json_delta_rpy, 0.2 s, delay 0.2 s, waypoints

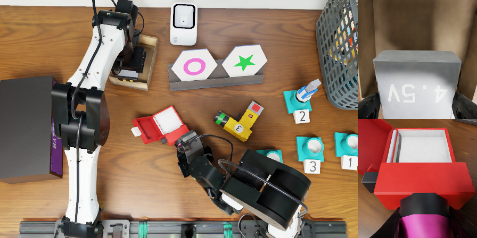R 254 6 13, 75 45 -48, 52 -86 1, 37. L 475 174 77, 7 1 -100, -12 -99 -2, 62. Camera 26 34 900, 33 -2 -94, 0 -100 2

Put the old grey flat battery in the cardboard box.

{"right": {"position": {"x": 1.3, "y": 1.6, "z": 2.8}, "grip": 0.00}, "left": {"position": {"x": 9.9, "y": 1.4, "z": -19.6}, "rotation": {"roll": 0.6, "pitch": -2.5, "yaw": -3.0}, "grip": 0.22}}
